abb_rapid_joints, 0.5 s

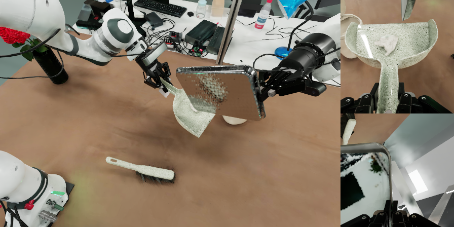R joints -12 30 40 -89 49 74 90, 391 -119 417, -81 54 -24, -59 -68 44, 6. L joints 2 20 -22 -114 -48 122 120, 523 192 202, -22 -71 -67, -95 30 -1, 29. Camera 21 10 798, 53 18 -83, 32 -95 0
T_ROB_R: MoveAbsJ [-11.8,30.5,40.5,-88.9,48.6,74.3,90.3], vmax, fine, tool0;
T_ROB_R: g_MoveTo 6.3;
T_ROB_L: MoveAbsJ [1.5,19.7,-21.9,-113.9,-48.3,122.3,120.2], vmax, fine, tool0;
T_ROB_L: g_MoveTo 28.6;

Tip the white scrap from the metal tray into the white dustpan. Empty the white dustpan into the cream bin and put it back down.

T_ROB_R: MoveAbsJ [-12.7,-1.1,42.3,-105.7,36.4,76.6,73.7], vmax, fine, tool0;
T_ROB_R: g_MoveTo 0.0;
T_ROB_L: MoveAbsJ [1.2,20.5,-22.0,-112.2,-48.1,123.2,120.6], vmax, fine, tool0;
T_ROB_L: g_MoveTo 0.1;
